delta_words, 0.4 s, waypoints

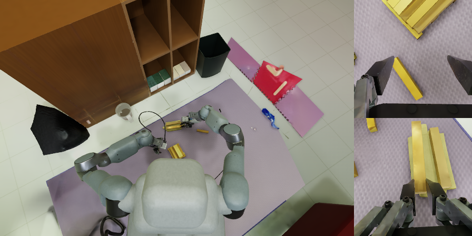R 18 1449 475, -59 80 -6, -11 0 99, 16. L -120 1432 302, 30 96 0, -25 8 -97, 75. Camera 1505, -1 94 35, 100 1 0

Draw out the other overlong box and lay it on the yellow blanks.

R left 2 down 23 away 1 tipright 1 close 3 L left 41 down 4 away 11 tipnear 2 ccw 14 tipright 10 close 11
